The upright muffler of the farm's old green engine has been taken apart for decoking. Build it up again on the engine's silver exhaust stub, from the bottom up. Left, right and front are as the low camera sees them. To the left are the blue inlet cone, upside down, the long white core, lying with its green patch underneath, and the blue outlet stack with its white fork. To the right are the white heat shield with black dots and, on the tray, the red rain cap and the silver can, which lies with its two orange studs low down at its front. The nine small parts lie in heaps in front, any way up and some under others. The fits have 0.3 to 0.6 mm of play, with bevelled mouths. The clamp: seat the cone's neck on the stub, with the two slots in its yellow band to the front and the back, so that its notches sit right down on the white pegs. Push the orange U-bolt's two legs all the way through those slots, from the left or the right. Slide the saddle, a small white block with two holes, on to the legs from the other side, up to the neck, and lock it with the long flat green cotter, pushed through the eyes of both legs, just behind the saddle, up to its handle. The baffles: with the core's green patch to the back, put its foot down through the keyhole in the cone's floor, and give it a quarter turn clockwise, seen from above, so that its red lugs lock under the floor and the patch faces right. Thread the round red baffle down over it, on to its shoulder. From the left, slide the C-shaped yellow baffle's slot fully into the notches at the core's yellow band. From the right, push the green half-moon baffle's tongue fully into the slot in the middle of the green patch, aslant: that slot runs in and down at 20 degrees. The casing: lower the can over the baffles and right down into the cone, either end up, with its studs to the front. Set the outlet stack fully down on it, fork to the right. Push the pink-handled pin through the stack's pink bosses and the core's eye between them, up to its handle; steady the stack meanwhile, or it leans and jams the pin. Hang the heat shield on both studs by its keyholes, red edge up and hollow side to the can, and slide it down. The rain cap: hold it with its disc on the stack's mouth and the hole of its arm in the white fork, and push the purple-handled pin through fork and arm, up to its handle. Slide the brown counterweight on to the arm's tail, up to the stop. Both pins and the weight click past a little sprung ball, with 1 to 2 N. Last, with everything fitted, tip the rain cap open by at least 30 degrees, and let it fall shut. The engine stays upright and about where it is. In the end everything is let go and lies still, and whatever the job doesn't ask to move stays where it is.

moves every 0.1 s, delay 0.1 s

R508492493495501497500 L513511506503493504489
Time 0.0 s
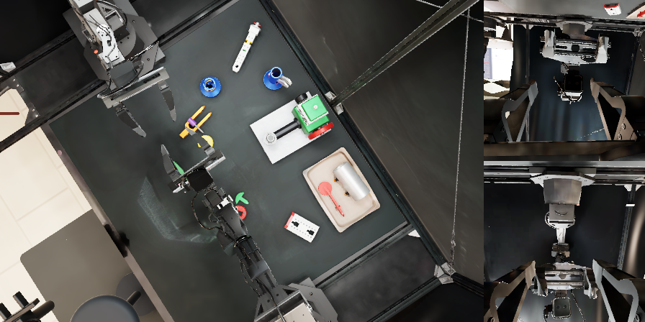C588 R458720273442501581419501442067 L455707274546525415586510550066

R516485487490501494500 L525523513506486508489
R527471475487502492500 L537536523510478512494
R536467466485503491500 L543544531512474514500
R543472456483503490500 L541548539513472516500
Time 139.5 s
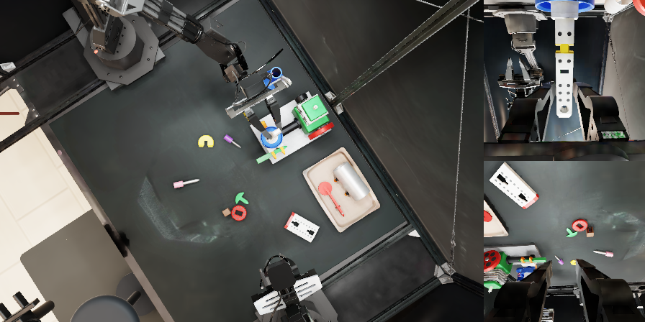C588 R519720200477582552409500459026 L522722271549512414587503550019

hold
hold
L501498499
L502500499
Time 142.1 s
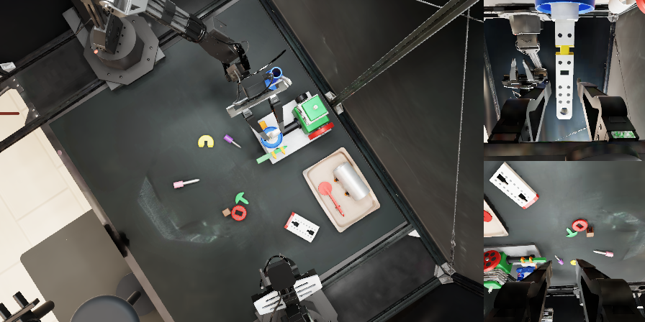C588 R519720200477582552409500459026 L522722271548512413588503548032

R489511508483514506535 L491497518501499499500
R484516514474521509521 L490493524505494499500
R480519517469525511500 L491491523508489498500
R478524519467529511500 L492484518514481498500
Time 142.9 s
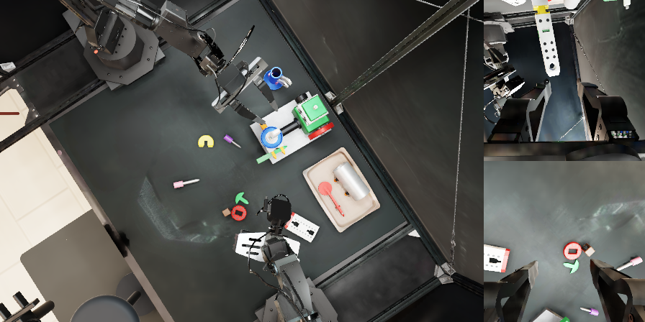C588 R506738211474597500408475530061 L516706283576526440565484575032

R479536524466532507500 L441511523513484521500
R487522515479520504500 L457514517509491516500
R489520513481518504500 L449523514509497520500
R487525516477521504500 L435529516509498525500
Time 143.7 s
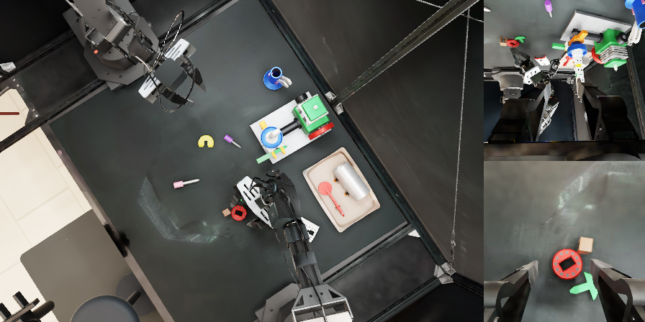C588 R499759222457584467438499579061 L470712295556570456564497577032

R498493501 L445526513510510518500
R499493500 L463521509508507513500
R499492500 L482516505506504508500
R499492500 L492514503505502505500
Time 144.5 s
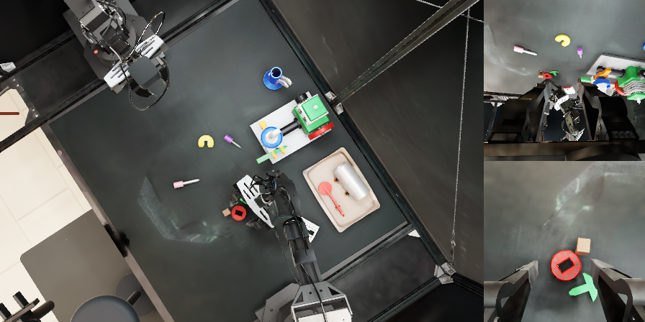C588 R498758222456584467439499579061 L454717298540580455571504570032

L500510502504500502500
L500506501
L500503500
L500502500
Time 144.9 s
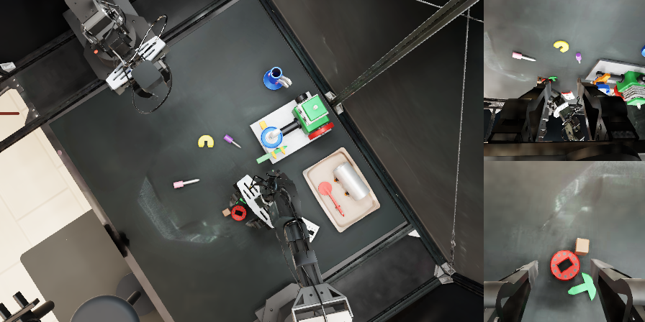C588 R498757222456584468439499579061 L454719298538582457571503570032

hold
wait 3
R499508499
R497515499
R497514497
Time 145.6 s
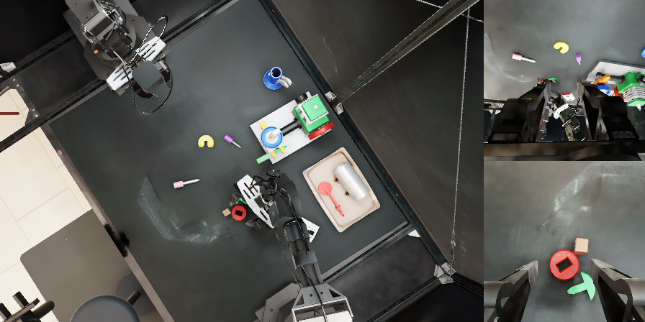C588 R498758223456584469440498580061 L454719298538582458571503570032

R498517494
R497518494
R497518494
R497514495
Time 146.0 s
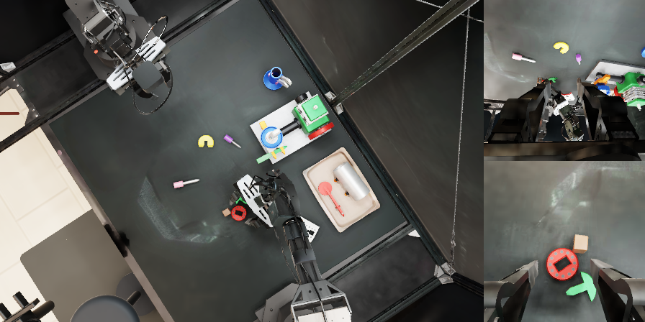C588 R498762223456584470440498580061 L454719298538582458571503570032

R497513494
R497514493498497500500
R497515493498497500500
R497513494
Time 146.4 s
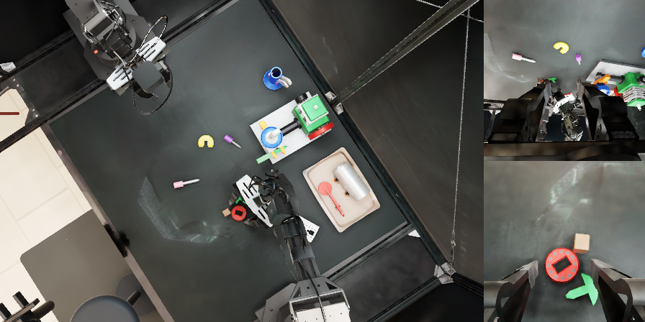C588 R497764223456584469440498580061 L454719298538582458571503570032

R498512494
R498511494
R498510494
R498508494
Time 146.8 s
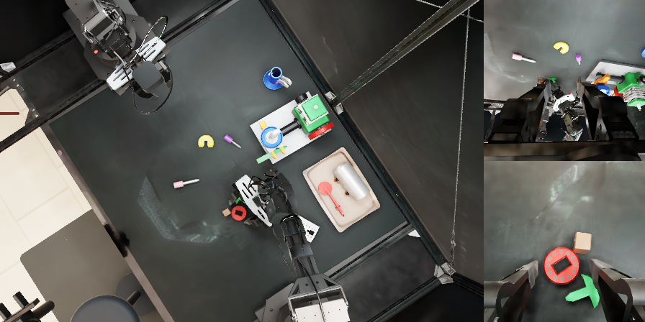C588 R497765223456584469440498580061 L454719298538582458571503570032

R498507494
R499507494
R499507494
R498505496
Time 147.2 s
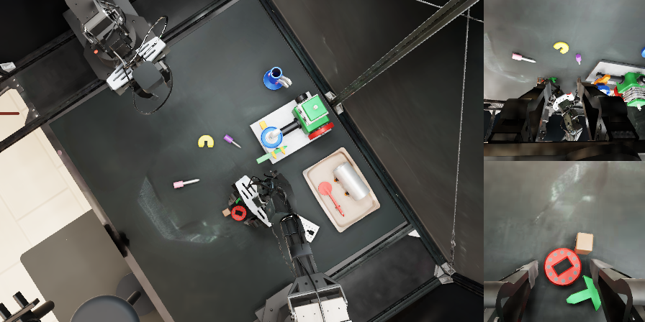C588 R497766222456584469439498579061 L454719298538582458571503570032

R499504496
R500504497
R499504497
R500504497
R500504497
R500504497
R500504497
R500504497
R500504497
R499504497
R499504497
R500504497
R500503497
R500502497
R500501497
R500499497
R500499498
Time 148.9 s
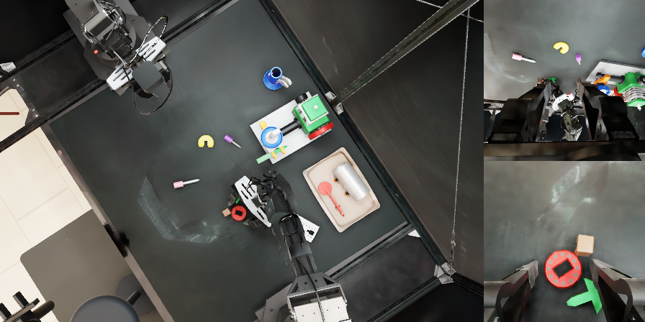C588 R497766221456584468439498579061 L454719298538582458571503570032

hold
hold
hold
R501499500500501500460
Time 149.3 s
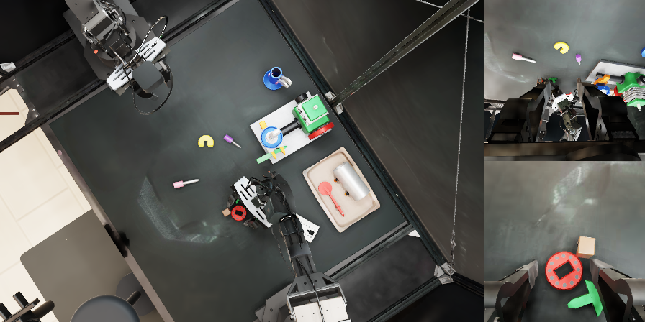C588 R496766221456584467438499579061 L454719298538582458571503570032

R501500500500501500460
R501499501501501500460
R501499501501501500460
R501499502501500500460
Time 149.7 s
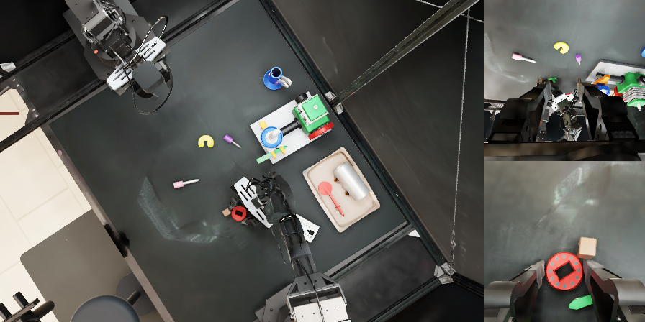C588 R496766221456584467439499579045 L454719298538582458571503570032

R501499501500500500460
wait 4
R500491501
R500483502
R499472502503497501490
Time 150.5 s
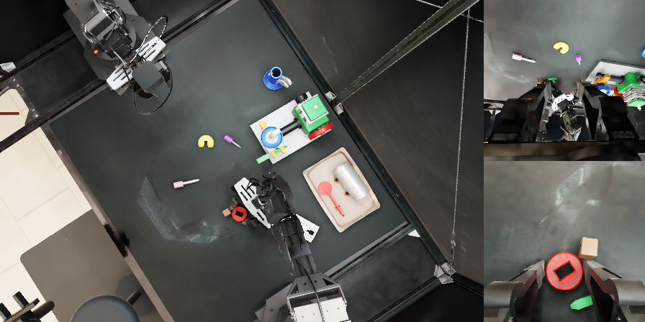C588 R497765220457584466438500578045 L454719298538582458571503570032

R498465503506494502490
R498464503514484504490
R497466502521474506490
R497469503526466507490
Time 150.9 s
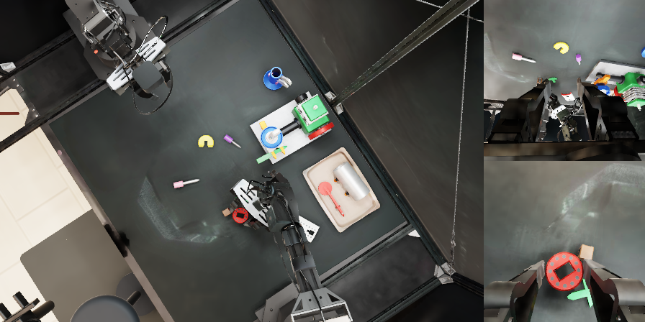C588 R497754220459586470426488566045 L454719298538582458571503570032

R498471504528463507490
R499473506528461506490
R500475507527461505490
R500476508527460503490
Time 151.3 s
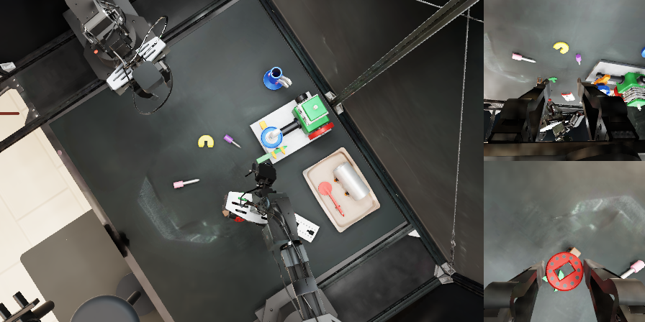C588 R498745222464591481407467516045 L454719298538582458571503570032

R501475511527460502490
R501475513527460501490
R501474516527459501490
R501473518526459499490
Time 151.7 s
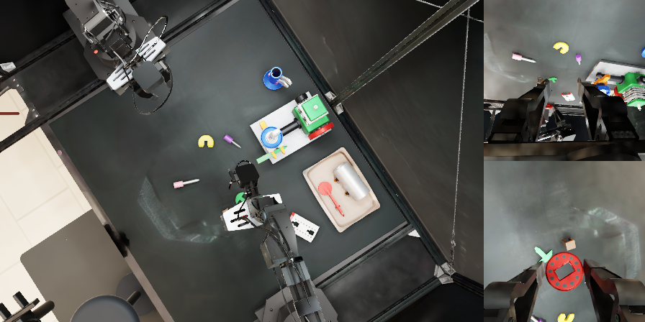C588 R499738224469595492412468465045 L454719298538582458571503570032

R500472520526459498490
R501472522526459496490
R501472523525459495490
R502471525525459493490
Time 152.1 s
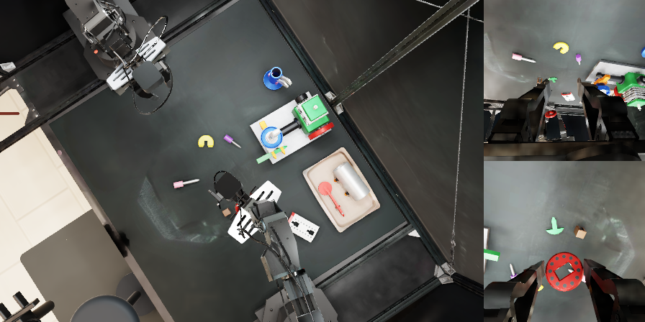C588 R502730230475596507449493414045 L454719298538582458571503570032

R502471527524460492490
R503471529524460490490
R504471530523460488490
R506472532522461486490
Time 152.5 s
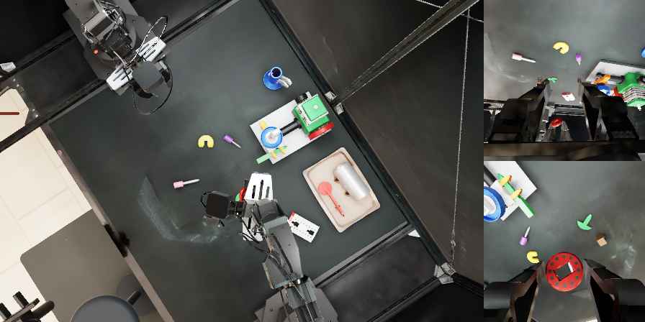C588 R506722238480596521501522402045 L454719298538582458571503570032

R506472534521461485490
R509473536520462482490
R511476538519463481490
R513480540517464478490
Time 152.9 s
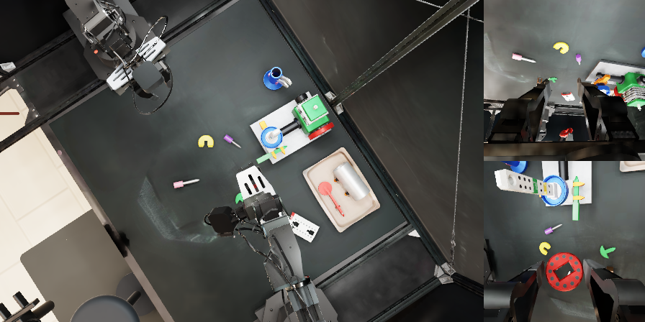C588 R510713249487592536555537425045 L454719298538582458571503570032

R515482541516464477490
R517484543514464475490
R519485545513465473490
R521492545510469474490
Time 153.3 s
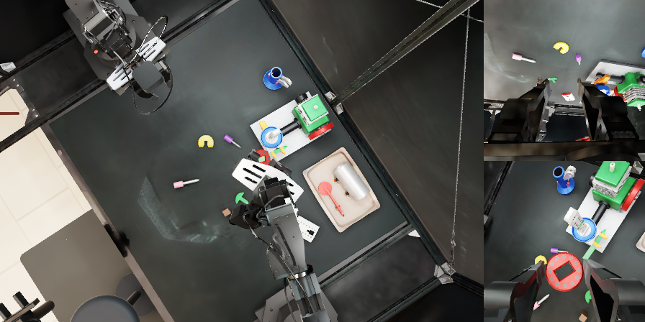C588 R516707263496588547592522467045 L454719298538582458571503570032

R521495544508473475490
R517502533506482482490
R511506523504489489490
R504507513502495495490
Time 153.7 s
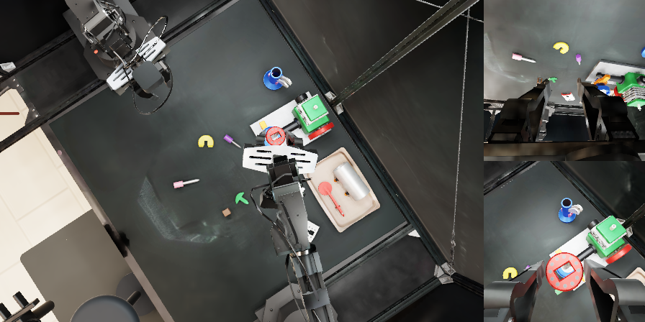C588 R523706274503585553600502491045 L454719298538582458571503570032

R501505508
R499502505
R499501504
R499502504
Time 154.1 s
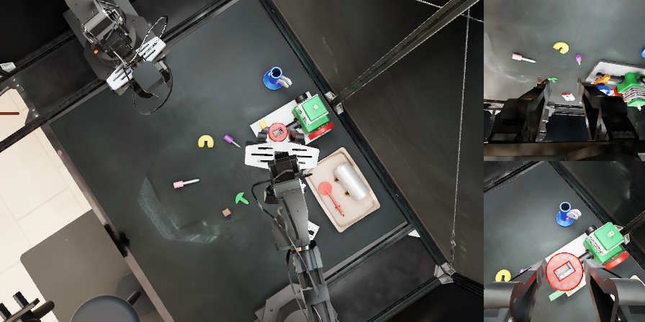C588 R524707275504584554600499494045 L454719298538582458571503570032

R499502503
R499502503
R499501503
R499500502
R500499502
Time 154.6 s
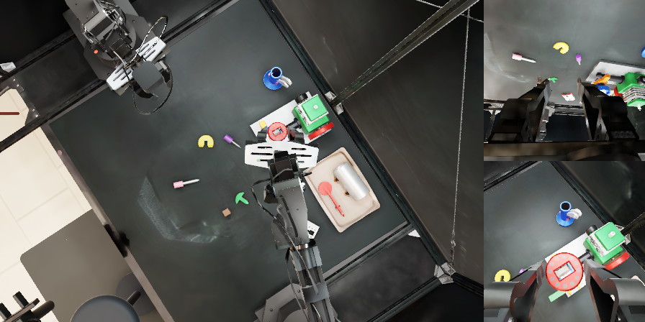C588 R524708276504584554600499494045 L454719298538582458571503570032

R500498501
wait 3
R499501500
R498503500500501499490
R498503500
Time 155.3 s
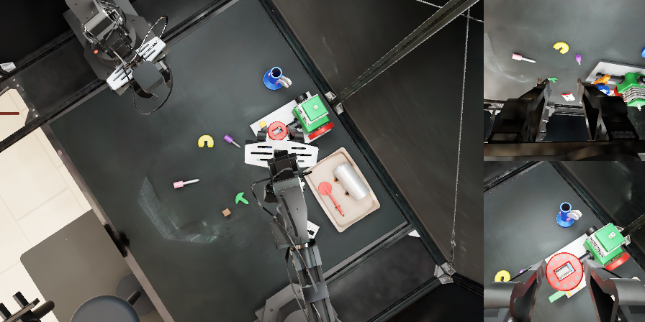C588 R524708276505584554600498494045 L454719298538582458571503570032

R498503500
R496503499
R497502499
R497502499
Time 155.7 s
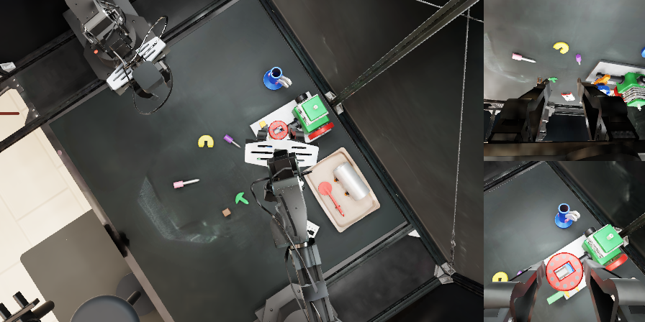C588 R524708277506584555600497494045 L454719298538582458571503570032

R497503498
R497504498
R498505498
R499505499
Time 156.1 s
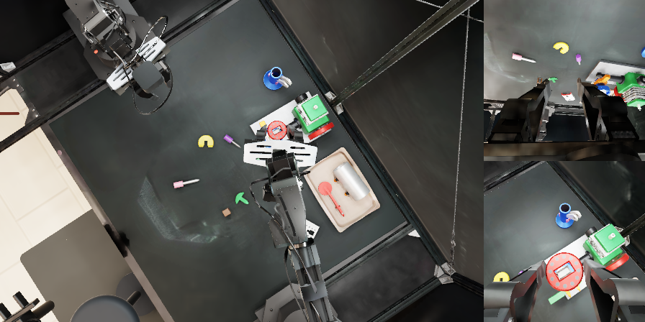C588 R524708277505584555600498494045 L454719298538582458571503570032

R500507499500501500490
R501508499
R500509499
R501510499
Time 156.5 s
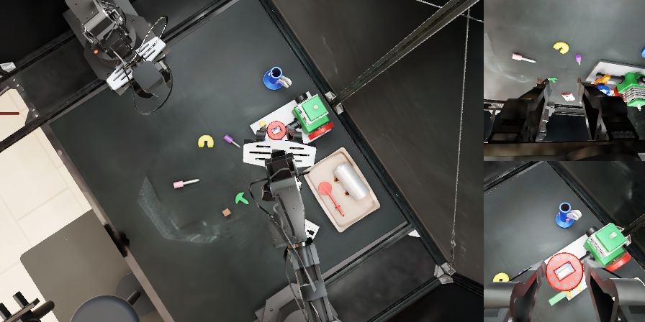C588 R523710277505583555600498493045 L454719298538582458571503570032

R501511499
R501509499
R502506499
R502505499
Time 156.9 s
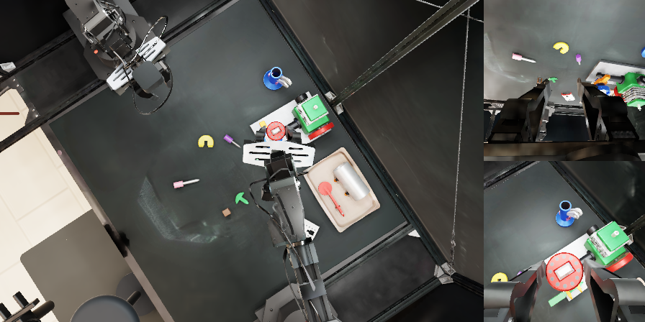C588 R523712277505583555600498493045 L454719298538582458571503570032

R501504498
R502504499
R502503499
R502503499
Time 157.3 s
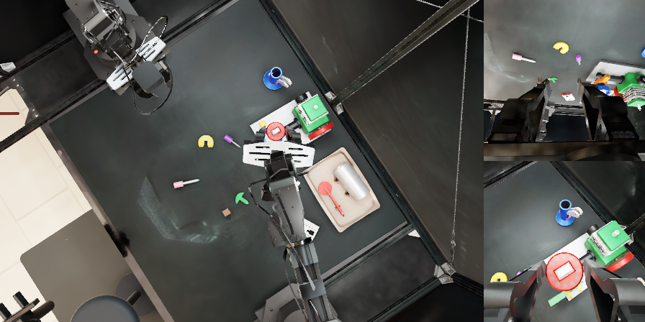C588 R523713277505583555600498493045 L454719298538582458571503570032

R501502499
hold
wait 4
R501507501
R501515501
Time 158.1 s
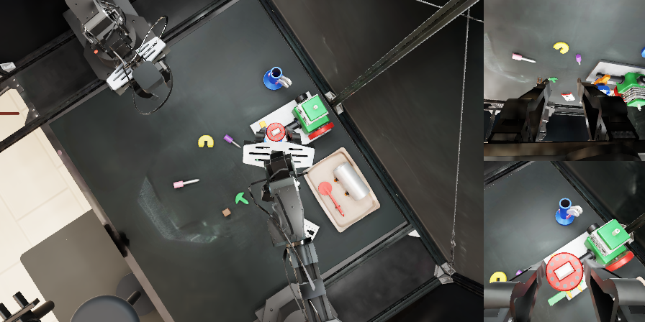C588 R523714276505583555600498493045 L454719298538582458571503570032

R501523500
R501528500
R502531500
R501531501
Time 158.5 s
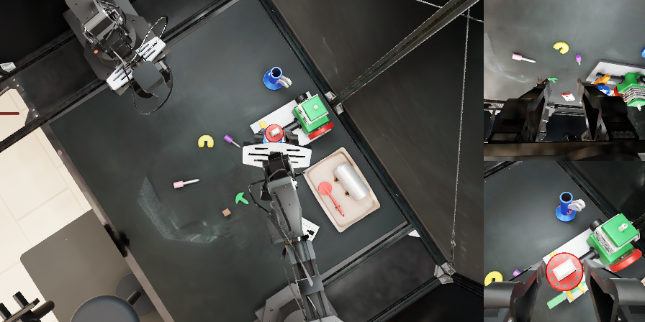C588 R523723277505583555600498493045 L454719298538582458571503570032

R501531500
R501528500
R501521500
R501517500
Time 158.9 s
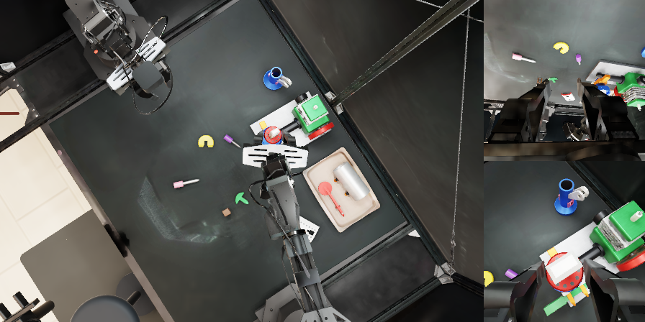C588 R523732277505584555600498493045 L454719298538582458571503570032

R502514500
R501514499
R501512499
R501508499
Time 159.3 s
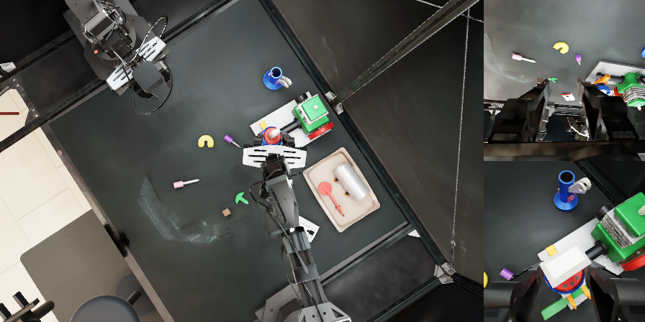C588 R523737277505583555600498494045 L454719298538582458571503570032

R501507500
R500507500
R500510499
R500506500
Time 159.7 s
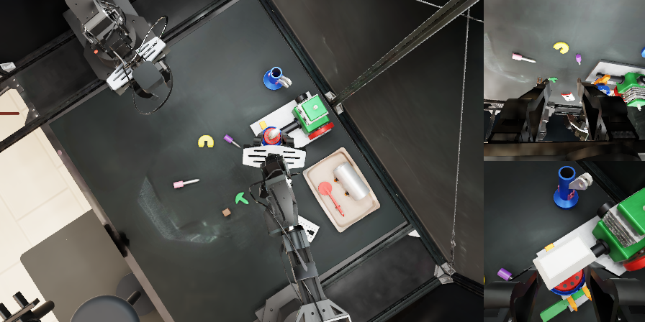C588 R523739277505583555600498493045 L454719298538582458571503570032

R501504499
R501503499
R502504499
R501503499
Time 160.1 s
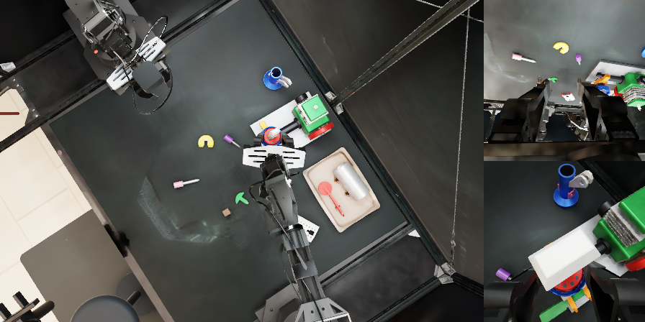C588 R523740277505583555600498494045 L454719298538582458571503570032

R501503499
R501503499
R501503499
R501503499
R501503499
R501503499
R501503499
R501503499
R501503499
R501503499
R501503499
R500502499
R499500500
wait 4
R500500500500501499514
R500500501500501500514
R500500501500500500512
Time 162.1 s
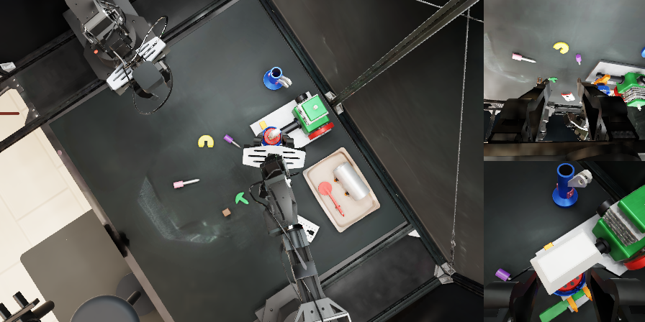C588 R524741276506584554600497492056 L454719298538582458571503570032

R499498501
R500497501
R500497501
R499497501
R500497501
R500497501
R500498501
R500498501
R499498500
hold
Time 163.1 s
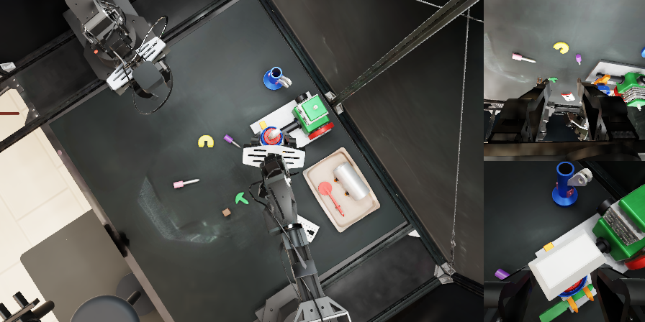C588 R523741277506584554600498492058 L454719298538582458571503570032

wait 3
R500491494 L499507494497493508534
R499482488 L497514487494487517534
R497474479500505504500 L497520480491479526521
R494472472500510508500 L499522477489473530500
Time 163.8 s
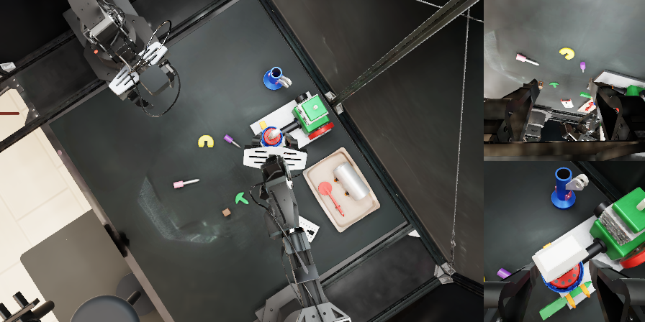C588 R524736275506583555600498491058 L452723295530585458563515576063

R492473464500520516500 L502520474488470531500
R492476459500527522500 L504517473488469530500
R493479456500532526500 L508516474489467530500
R494483455499534528500 L510515475490466530500
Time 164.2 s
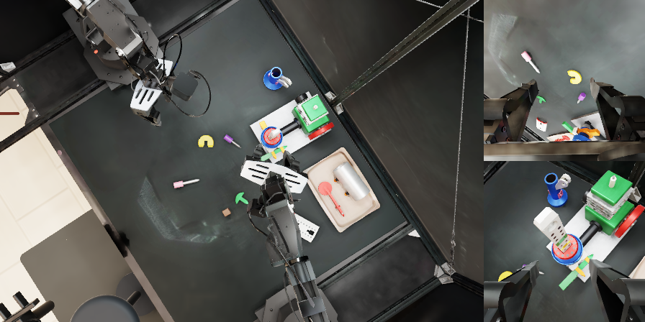C588 R522724262503583556589523460058 L452733286509589455514544589065

R495486454498534529500 L514515477490466529500
R495490453497534529500 L517514478491465528500
R497493453496535529500 L520515481492464527500
R497496453495535529500 L522514482492464527500
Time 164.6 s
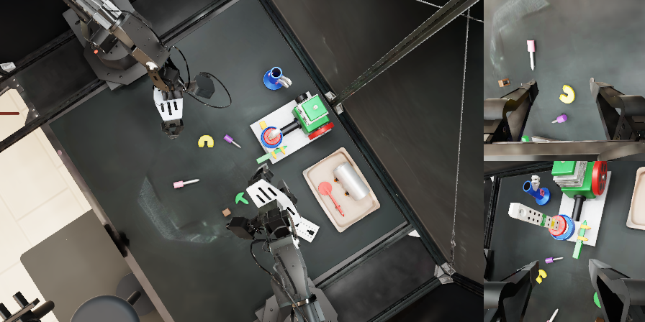C588 R520717246497582556549550429058 L456740278496586448459546579065

R498500453494534529500 L524516485493463526500
R498502453494534529500 L526516487494463526500
R499506453493534529500 L528518490494463526500
R499508453492534530500 L530519492495462525500
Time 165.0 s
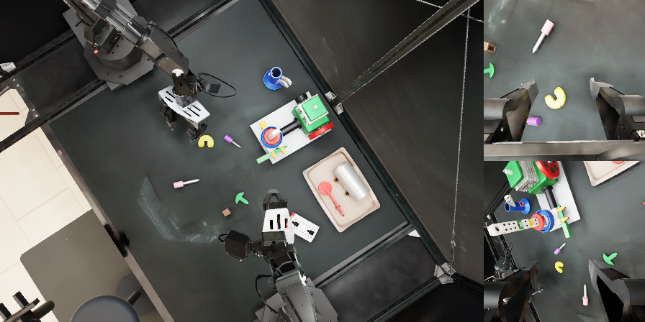C588 R519714230491582557494556417058 L464748273492581441417527548065

R499512454490534530500 L530519495496464524500
R500514455490534529500 L529519498496466522500
R499516455489534529500 L523513499496474516500
R499518456488534529500 L517507500497482510500
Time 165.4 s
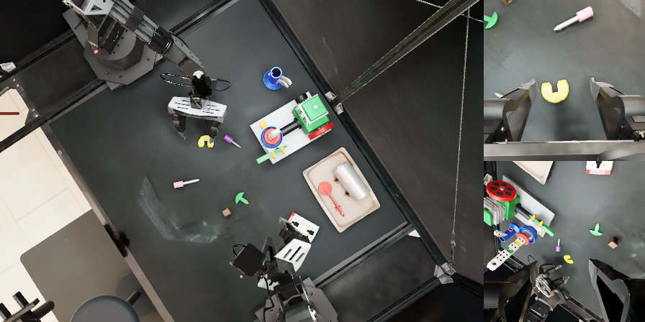C588 R519714214484581556440537429058 L473757272495577436401502510065

R499520460488532527500 L511500499498491504500
R499521463488529525500 L507496500498495501500
R499519473489521517500 L504494500
R499516482491514511500 L504494500
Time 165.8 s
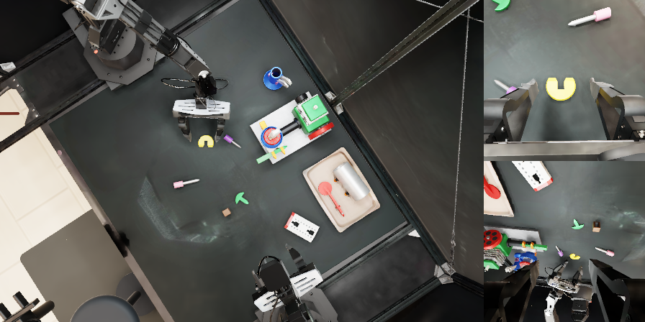C588 R519717202478580556411507455058 L475758272496576436400498503065

R499513492494506505500 L503494500
R498511496495502501500 L502494500
R498510499496501500500 L502495500
R499510500496501499500 L501496500
